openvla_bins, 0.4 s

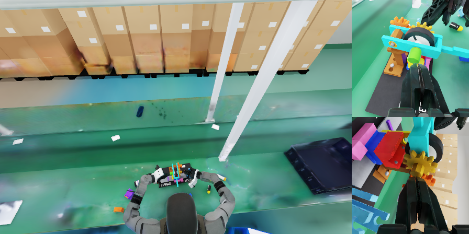R 54 388 1013, -87 -3 49, -33 -70 -63, 0. L -56 400 984, 80 3 60, 41 71 -58, 0. Camera 1129, -1 -66 -75

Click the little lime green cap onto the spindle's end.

128 128 128 128 128 128 0 133 128 131 128 128 127 0
